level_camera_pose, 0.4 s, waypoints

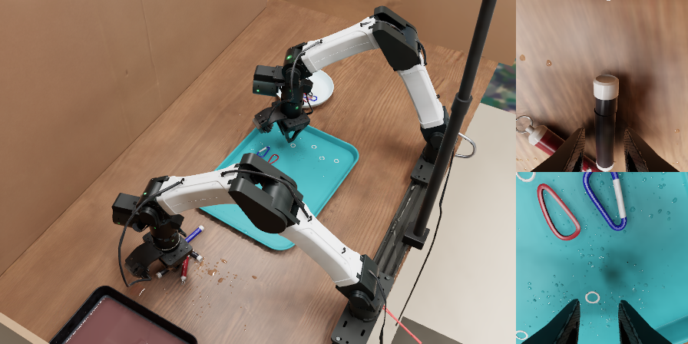R 83 1076 1066, -2 100 0, -43 -1 90, 29. L -198 1106 680, 2 100 0, -68 1 73, 28. Camera 1120, 0 76 66, 100 0 0
R521769517498600500457499590029 L451777420502600500432501573028

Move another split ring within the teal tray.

R525777517502600500468500595028
